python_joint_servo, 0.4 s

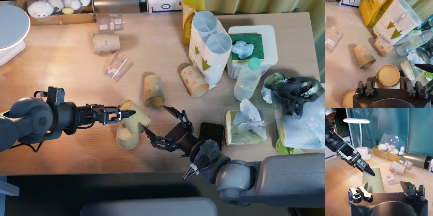R joints 31 33 -114 125 72 22 30, 436 -43 218, 66 62 -42, 68 -73 -2, 79. L joints -36 -42 102 -101 -125 13 6, 464 35 195, 26 -72 -64, -39 -69 62, 57. Camera 111 -51 1336, 30 -1 -95, -4 -100 0
right.servo_j([0.534, 0.582, -1.993, 2.179, 1.262, 0.377, 0.531])
right.gripper.move(0.079)
left.servo_j([-0.626, -0.725, 1.785, -1.771, -2.187, 0.220, 0.109])
left.gripper.move(0.057)

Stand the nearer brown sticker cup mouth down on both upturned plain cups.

right.servo_j([0.504, 0.645, -1.952, 2.129, 1.357, 0.359, 0.568])
left.servo_j([-0.667, -0.685, 1.815, -1.846, -2.098, 0.180, 0.039])
left.gripper.move(0.050)
